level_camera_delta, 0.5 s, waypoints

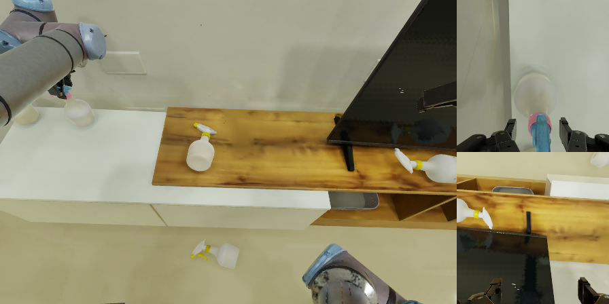R 409 328 313, 1 87 49, -100 3 -3, 88. L -537 588 602, -29 96 2, -1 2 -100, 55. Camera 1187, 2 85 53, 100 -2 0

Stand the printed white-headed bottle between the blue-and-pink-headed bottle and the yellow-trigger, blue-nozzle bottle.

L504378451502524503499
